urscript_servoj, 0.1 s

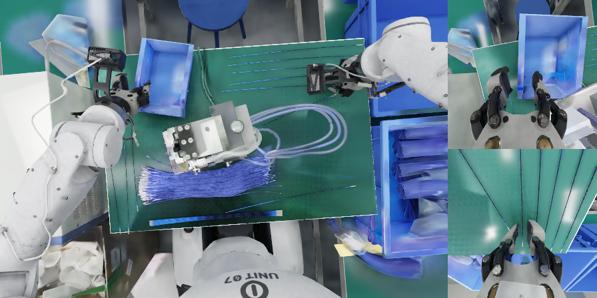R joints -156 56 120 -74 -24 -43 15, 468 -285 12, 0 18 -98, 100 -4 0, 17. L joints 58 -41 -51 -110 35 28 -53, 488 229 80, 62 -16 -77, -19 -98 5, 44. Camera 310 25 750, 0 0 -100, -8 -100 0
servoj([-2.7160, 0.9759, 2.0891, -1.2978, -0.4103, -0.7477, 0.2690]) # right
rq_move(218) # right
servoj([1.0069, -0.7100, -0.8840, -1.9123, 0.6093, 0.4974, -0.9224]) # left
rq_move(162) # left

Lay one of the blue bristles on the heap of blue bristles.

servoj([-2.7204, 0.9769, 2.0882, -1.2980, -0.4102, -0.7437, 0.2694]) # right
rq_move(219) # right
servoj([1.0290, -0.6612, -0.9116, -1.9825, 0.5885, 0.5194, -0.9394]) # left
rq_move(161) # left
